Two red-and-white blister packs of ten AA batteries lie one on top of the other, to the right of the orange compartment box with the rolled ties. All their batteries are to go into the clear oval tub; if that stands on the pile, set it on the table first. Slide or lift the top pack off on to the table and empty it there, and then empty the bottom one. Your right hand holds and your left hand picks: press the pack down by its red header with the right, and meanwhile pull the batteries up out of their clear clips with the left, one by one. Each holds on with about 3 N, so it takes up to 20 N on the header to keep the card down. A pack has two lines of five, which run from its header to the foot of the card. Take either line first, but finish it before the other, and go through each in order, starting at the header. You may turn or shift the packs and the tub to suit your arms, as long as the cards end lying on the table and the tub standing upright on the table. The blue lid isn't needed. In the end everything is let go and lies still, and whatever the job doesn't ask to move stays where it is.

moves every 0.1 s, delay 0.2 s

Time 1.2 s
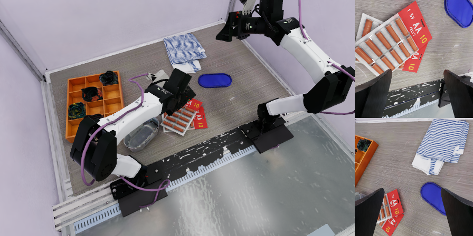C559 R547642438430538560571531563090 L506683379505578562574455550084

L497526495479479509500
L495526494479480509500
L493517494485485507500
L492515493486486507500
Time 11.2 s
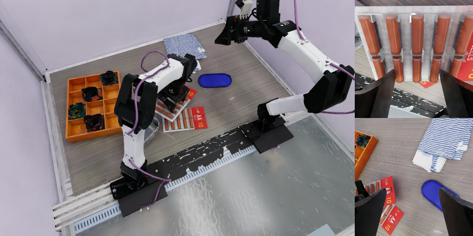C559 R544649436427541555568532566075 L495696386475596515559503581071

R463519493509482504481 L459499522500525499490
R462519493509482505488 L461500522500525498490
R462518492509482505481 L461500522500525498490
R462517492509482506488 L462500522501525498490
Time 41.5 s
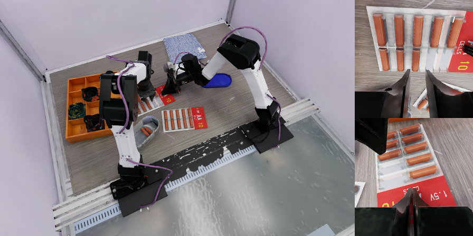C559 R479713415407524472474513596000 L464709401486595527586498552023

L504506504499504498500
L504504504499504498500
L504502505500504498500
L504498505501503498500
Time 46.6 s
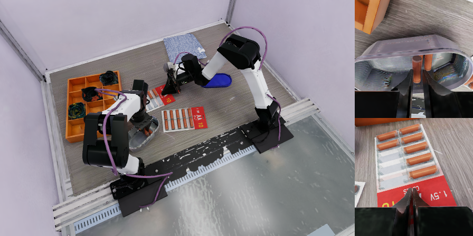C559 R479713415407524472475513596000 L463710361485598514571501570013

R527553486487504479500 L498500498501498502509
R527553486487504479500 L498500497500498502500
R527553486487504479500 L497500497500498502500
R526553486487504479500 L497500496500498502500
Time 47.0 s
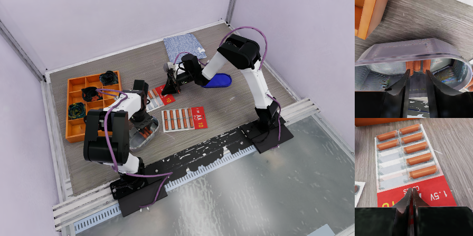C559 R479713415407524472475513596000 L463711362485598516571500570023

R526553486487504479500 L498485497506498502500
R526553486487504479500 L498470497513498501500
R527553486487504479500 L499469497513499500500
R527553486487504479500 L498464500513500500500
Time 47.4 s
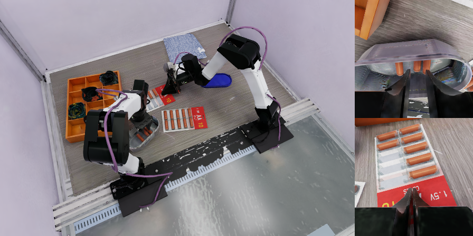C559 R479713415407524472475513596000 L463708363484597520570497571023

R526553486487504479500 L497467502511501500500
R526553486487504479500 L497478501506502500500
R527553486487504479500 L496473516507505501500
R527553486487504479500 L496472528508508502500
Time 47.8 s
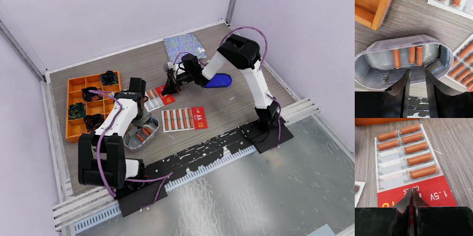C559 R479713415407524472475513596000 L463699363485593534570486570023

R527553486487504479500 L495474532507510503500
R526553486487504479500 L495482537505511503500
R526553486487504479500 L495489542504513503500
R526553486487504479500 L496501547501513502500
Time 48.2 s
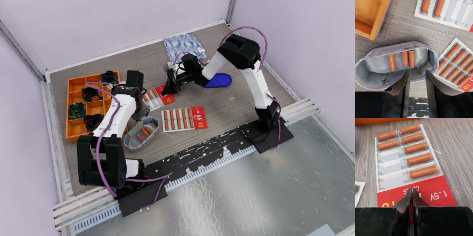C559 R479713415407524472475513596000 L461693371484590540574484566023

R527553486487504479500 L497511549499514502500
R527553486487504479500 L498516547497513501500
R527553486487504479500 L498518547497513501500
R527553486487504479500 L498516545498512501500
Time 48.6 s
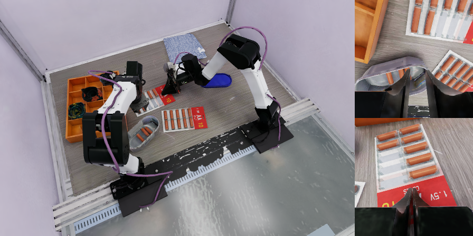C559 R479713415407524472475513596000 L460697382485592535580490560023

R527553486487504479500 L498508536501510500500
R526553486487504479500 L499506531501510500500
R526553486487504479500 L498504527501509499500
R526553486487504479500 L499505528500508499500
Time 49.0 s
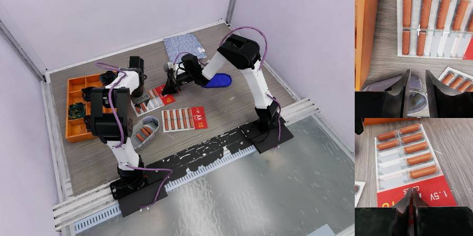C559 R479713415407524472475513596000 L459704392486594531584495554023

R527553486487504479500 L499506525500507499500
R526553486487504479500 L500503518500506499500
R527553486487504479500 L500502512500505499500
R526553486487504479500 L500501508500504498500
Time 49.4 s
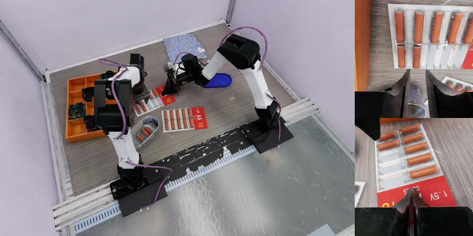C559 R479713415407524472475513596000 L458708397486595529587498550023

R527553486487504479500 L500503506500503498500
R527553486487504479500 L500505504499503498500
R527553486487504479500 L501505504499502498500
R526553486487504479500 L501506504499502498500
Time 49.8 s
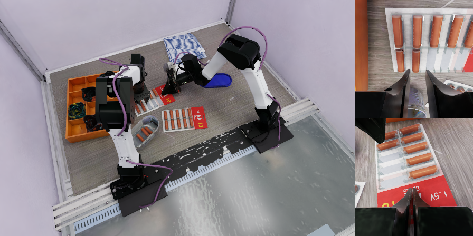C559 R479713415407524472475513596000 L458709398486595527587499549023

R526553486487504479500 L501503505500502498500
R526553486487504479500 L501500505501502498500
R527553486487504479500 L501497506502502498500
R527553486487504479500 L501496506502502498500
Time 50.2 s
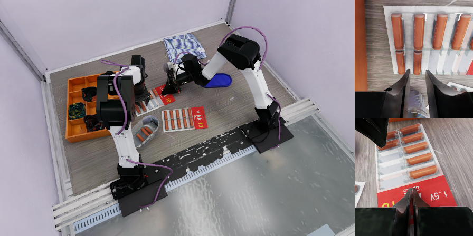C559 R479713415407524472475513596000 L458711397486596525587500549023

R527553486487504479500 L501496506502502498500
R527553486487504479500 L501496506502502498500
R526553486487504479500 L500497506502502498500
R526553486487504479500 L500497506
R526553486487504479500 L500498504
R527553486487504479500 L501499502
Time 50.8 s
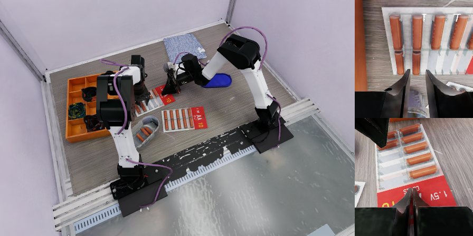C559 R479713415407524472475513596000 L458711398488596526588498548023

R527553486487504479500
R527553486487504479500
R526553486487504479500
R526553486487504479500 L500507497497500500500
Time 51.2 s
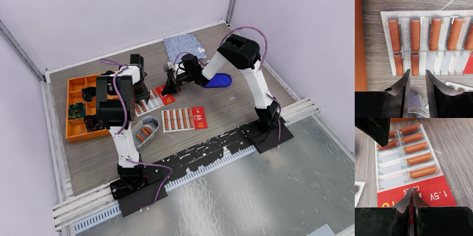C559 R479713415407524472475513596000 L458711399489596527588497547023

R526553486487504479500 L499514495495500500500
R527553486487504479500 L499519494494500500500
R527553486487504479500 L499521493493500500500
R527553486487504479500 L499516495495500500500
R526553486487504479500 L499512497497500500500
R526553486487504479500 L499506498498500500483
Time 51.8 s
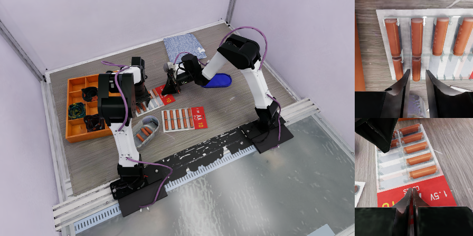C559 R479713415407524472475513596000 L458716397489597520588500547023

R526553486487504479500 L499506498498499501484
R527553486487504479500 L498506497498499501489
R527553486487504479500 L499506496498499501494
R527553486487504479500 L499506496498499501494
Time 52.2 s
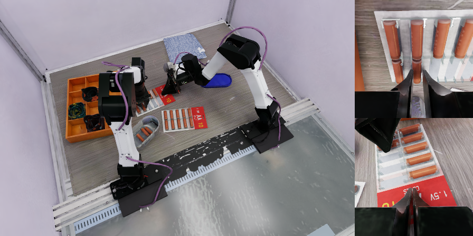C559 R479713415407524472475513596000 L458716398489597521589500546013

R526553486487504479500 L499506496498499501494
R527553486487504479500 L500497499500499501490
R526553486487504479500 L500489501502499501490
R527553486487504479500 L500477502506499501490
R526553486487504479500 L500465503509499501490
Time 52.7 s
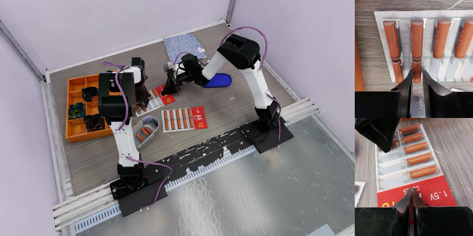C559 R479713415407524472475513596000 L458716398489597521589500546013

R527553486487504479500 L501448489514496500490
R526553486487504479500 L502434475518493499490
R527553486487504479500 L504429459521490498490
R527553486487504479500 L504435451521487497490
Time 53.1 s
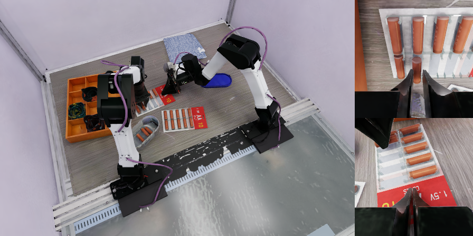C559 R479713415407524472475513596000 L458709395489596527588497548013

R527553486487504479500 L504460446513486497490
R526553486487504479500 L504482444505486496490
R526553486487504479500 L504496445500487496490
R527553486487504479500 L503503444497487496490
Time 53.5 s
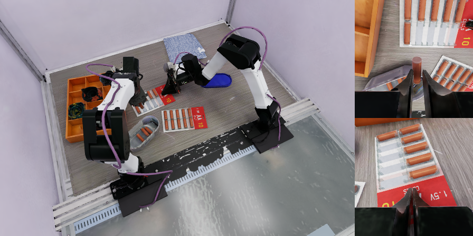C559 R479713415407524472475513596000 L459691383488588546582483555013

R527553486487504479500 L503502444498487497490
R527553486487504479500 L503506446497487497490
R526553486487504479500 L502514447495487498490
R526553486487504479500 L500530459488490499490
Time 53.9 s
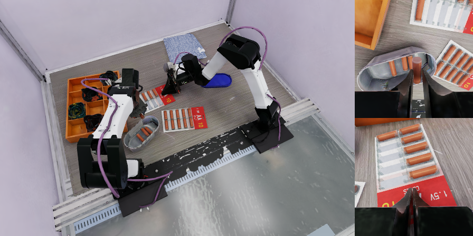C559 R479713415407524472475513596000 L460691369487589545575480563013

R526553486487504479500 L499543472482493501490
R527553486487504479500 L498549484479496502490
R527553486487504479500 L498553491478497503490
R527553486487504479500 L498538495485498503490
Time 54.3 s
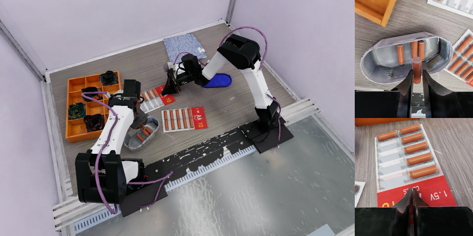C559 R479713415407524472475513596000 L461700360485594531571488570013

R526553486487504479500 L498521499492498502490
R526553486487504479500 L498506501499498502514
R526553486487504479500 L498501500501498502510
R527553486487504479500 L498499499501499502509
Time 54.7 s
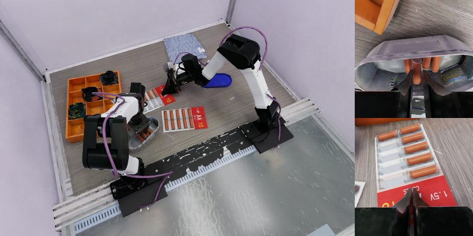C559 R479713415407524472475513596000 L461711358484598514571501571013

R527553486487504479500 L498498499
R527553486487504479500 L498498498
R527553486487504479500 L498498498
R526553486487504479500 L498483498508499501500
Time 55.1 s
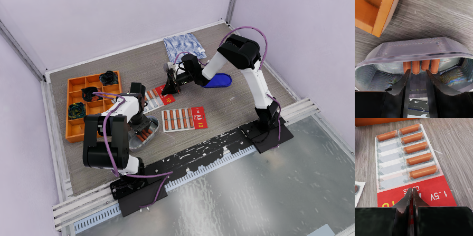C559 R479713415407524472475513596000 L461711359484598515570501571023

R526553486487504479500 L499467499515499500500
R526553486487504479500 L498454504520500500500
R527553486487504479500 L497452505519501500500
R527553487487504479500 L493461517512506502500
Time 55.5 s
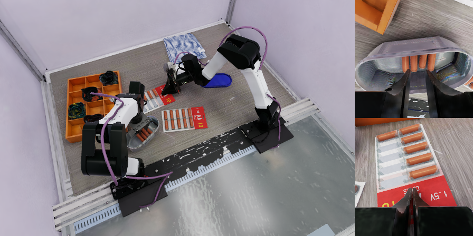C559 R479713415407524472475513596000 L460703361484594530570490571023

R527553486487504479500 L490465532509510503500
R526553486487504479500 L488476544506513504500
R526553485487503479500 L488487548504514504500
R526553486487504479500 L491504546499515503500
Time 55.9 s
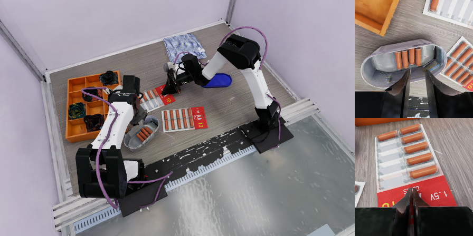C559 R479713415407524472475513596000 L458692368483589541573483567023

R527553486487504479500 L493512546498515502500
R526553486487504479500 L493516546497514501500
R527553486487504479500 L493519546497514501500
R527553486487504479500 L493517545497513501500
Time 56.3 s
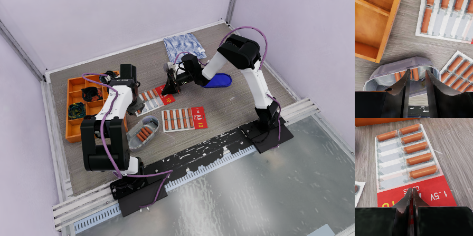C559 R479713415407524472475513596000 L455697379484592536579491560023

R527553486487504479500 L495510536500511500500
R526553486487504479500 L496508531500510500500
R526553486487504479500 L496506526500509500500
R526553486487504479500 L496506527500508500500
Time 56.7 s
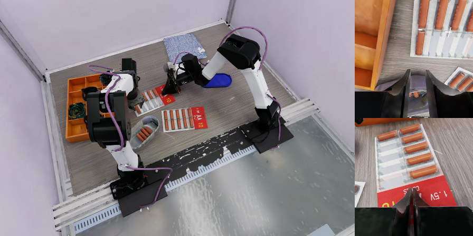C559 R479713415407524472475513596000 L453704389485594531584496554023

R527553486487504479500 L497507524500507499500
R527553486487504479500 L497504517500506499500
R527553486487504479500 L498503511500505498500
R526553486487504479500 L499503508500504498500
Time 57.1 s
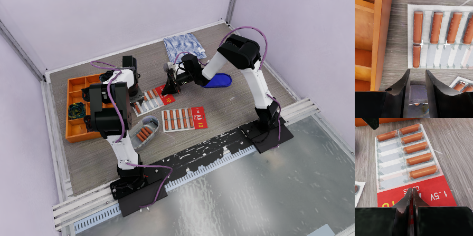C559 R479713415407524472475513596000 L452707394485595529587498550023

R526553486487504479500 L500505505500503498500
R527553486487504479500 L501507504499503497500
R527553486487504479500 L501507504499503497500
R527553486487504479500 L501508504499503497500
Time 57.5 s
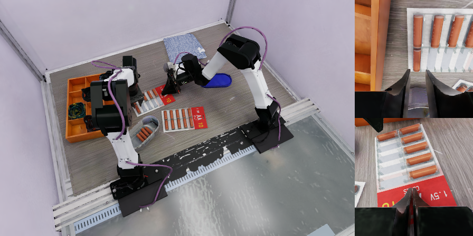C559 R479713415407524472475513596000 L451709394485595527587500549023

R526553486487504479500 L501505505500502498500
R526553486487504479500 L500502506501502498500
R526553486487504479500 L500499506501502498500
R527553486487504479500 L500498506502502498500
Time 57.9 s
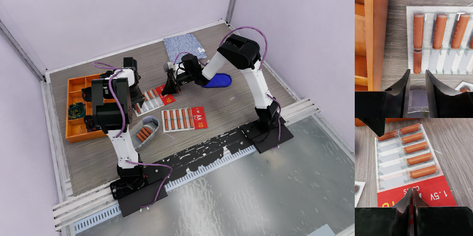C559 R479713415407524472475513596000 L452711394486596525587500548023

R527553487487504479500 L500498506502502498500
R527553487487504479500 L500498506502502498500
R526553486487504479500 L500498506502502498500
R526553485487503479500 L500499505
R526553486487503479500 L501499503
R527553486487504479500
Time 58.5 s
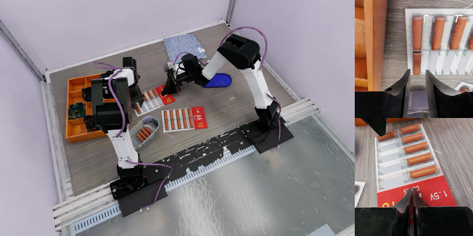C559 R479713415407524472475513596000 L451711395487596526588499547023

R526553486487504479500
R526553485487503479500
R526553486487504479500
R526553486487504479500 L500507498497500500500
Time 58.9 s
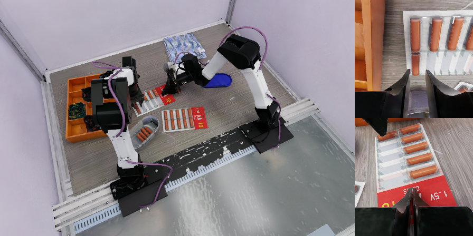C559 R479713415407524472475513596000 L452711395488596527588498547023

R526553486487504479500 L500514496495500500500
R526553486487504479500 L500519494494500500500
R527553486487504479500 L500520492493500500500
R526553486487504479500 L500515494495500500500
R527553487487504479500 L499512496496500500500
R527553486487504479500 L499507497498500500484
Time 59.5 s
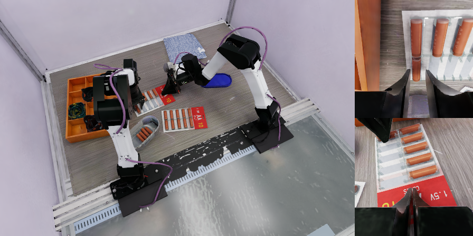C559 R479713415407524472475513596000 L452716394489597521588500547023

R526553486487504479500 L499506497498499500484
R526553486487503479500 L499506496498499500489
R526553486487504479500 L499506496498499500494
R526553486487504479500 L500506496498499500494
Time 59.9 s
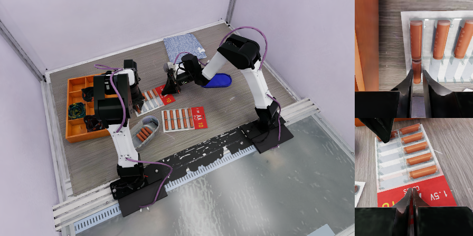C559 R479713415407524472475513596000 L452716395489597521589500546013

R526553485487503479500 L500506496498499500494
R526553486487504479500 L500497498500499500490
R527553487487504479500 L500489499502499501490
R526553486487504479500 L500477500506499501490
R526553486487504479500 L500465500509499501490
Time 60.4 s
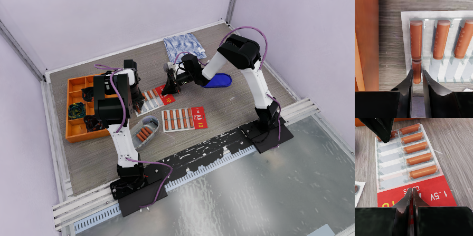C559 R479713415407524472475513596000 L452716395489597521589500546013

R526553486487503479500 L503450487514496500490
R526553486487504479500 L506439474518493500490
R526553486487504479500 L509438458519490499490
R526553486487503479500 L511444451519488498490
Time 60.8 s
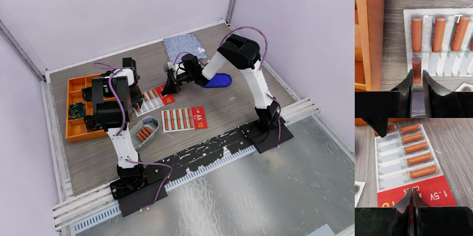C559 R479713415407524472475513596000 L452707392488595529588497547013

R527553486487504479500 L511463448512487497490
R527553486487504479500 L511480446506487496490
R526553485487503479500 L510494445501486496490
R526553486487503479500 L509503443498485496490
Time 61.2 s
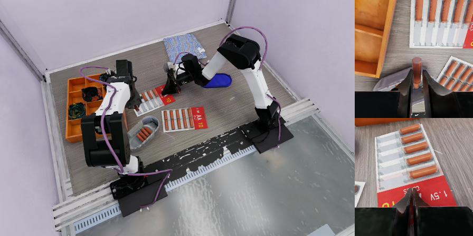C559 R479713415407524472475513596000 L454691380487587547583483553013

R526553486487504479500 L508505442497485496490
R526553486487504479500 L507511444496486496490
R526553486487503479500 L506518445494486497490
R527553486487504479500 L504534458486490499490
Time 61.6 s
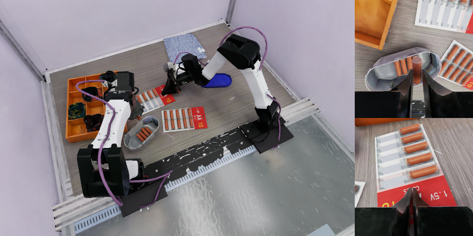C559 R479713415407524472475513596000 L457690366486587547576478562013

R526553486487504479500 L501545470480492501490
R526553485487503479500 L498551484476494502490
R526553486487504479500 L497556489475496503490
R526553486487504479500 L497540494483497503490
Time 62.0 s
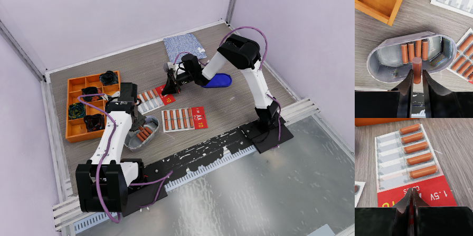C559 R479713415407524472475513596000 L459700357485593533571487569013

R526553486487504479500 L497524497491498503490
R526553486487504479500 L497508500498498503514
R527553487487504479500 L497503499500498503510
R527553487487504479500 L497501497500498503509
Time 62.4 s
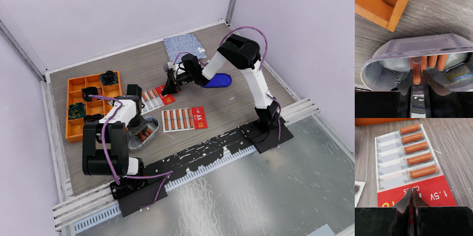C559 R479713415407524472475513596000 L459710356485598516571500571013

R527553487487504479500 L497500497500498503500
R526553486487503479500 L497500496
R526553485487503479500 L497500496
R526553485487503479500 L498485496507499502500
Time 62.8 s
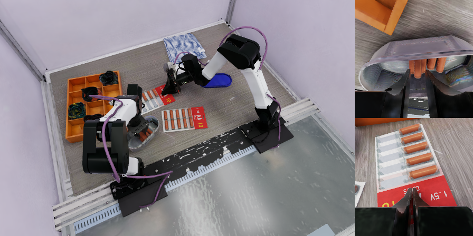C559 R479713415407524472475513596000 L459711357484598516570500571023

R526553485487503479500 L499471497514499501500
R526553486487503479500 L500458500519500500500
R526553486487503479500 L500454502520500500500
R526553486487504479500 L504462515513503499500
